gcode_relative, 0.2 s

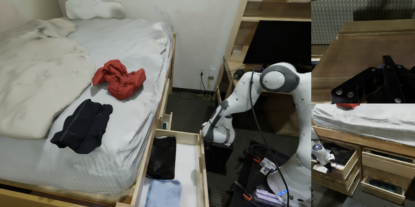R 428 -73 -500, 13 8 -99, -44 90 2, 0. Camera 340 667 484, 43 -62 -65, -82 -57 0

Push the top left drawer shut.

G91 G1 X16.8 Y8.1 Z-0.3 A1.0 B-1.9 C-0.2 S0.2
